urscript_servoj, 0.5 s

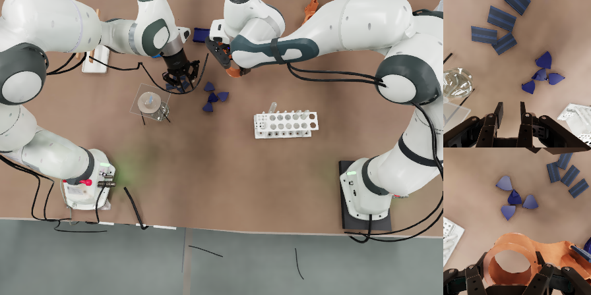R joints 37 25 17 -105 -8 128 -70, 391 -24 149, -2 -1 -100, 80 60 -2, 77. L joints -23 9 -19 -134 -27 132 -42, 309 157 132, -34 -22 -91, 39 -92 8, 31. Camera -185 8 1154, 25 1 -97, 3 -100 -1
servoj([0.6503, 0.4399, 0.2929, -1.8337, -0.1385, 2.2426, -1.2260]) # right
rq_move(34) # right
servoj([-0.3930, 0.1571, -0.3266, -2.3463, -0.4797, 2.3037, -0.7333]) # left
rq_move(166) # left

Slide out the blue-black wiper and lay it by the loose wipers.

rq_move(145) # right
servoj([-0.3161, 0.1417, -0.2703, -2.0223, -0.3745, 1.8312, -0.7511]) # left
rq_move(211) # left
